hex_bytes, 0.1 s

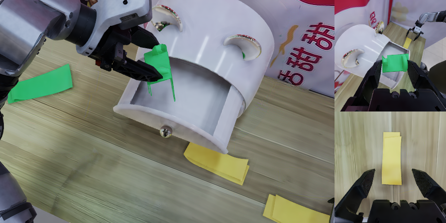R 313 657 8, -41 90 17, 39 0 92, 82. L -14 402 226, 76 64 -6, 5 -15 -99, 50. Camera 711, 0 94 35, 100 0 0

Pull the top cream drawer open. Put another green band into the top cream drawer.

7ED7F986E8008008000007897D187784B78F7DCE0A
